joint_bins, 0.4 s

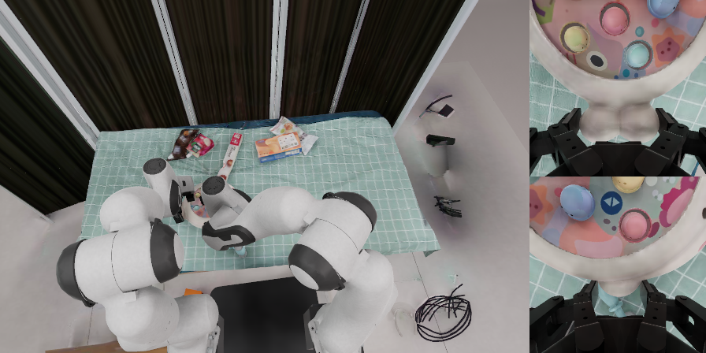R joints 40 13 8 -134 -2 146 -22, 351 135 96, 0 1 -100, 43 -90 -1, 48. L joints 10 -1 -2 -151 0 150 40, 422 310 106, 0 0 -100, -97 -23 0, 83. Camera -99 6 1248, 50 -3 -87, -5 -100 0

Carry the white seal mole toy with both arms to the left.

144 165 133 186 117 107 151 24 148 143 148 148 126 124 168 129
